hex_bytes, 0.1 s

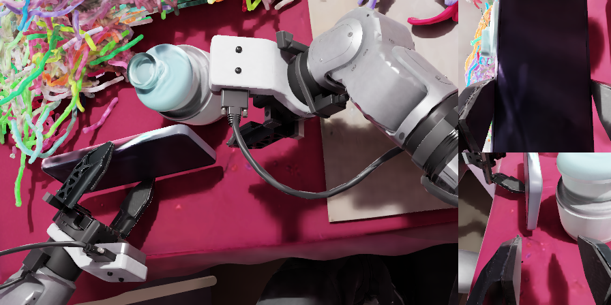R -299 650 86, -87 44 -22, -11 27 96, 44. L -432 660 40, 49 29 82, 5 93 -36, 77. Camera 721, -43 90 7, 90 43 0

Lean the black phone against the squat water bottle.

7F07F28018357CF80971F8067FE8118008008003F7
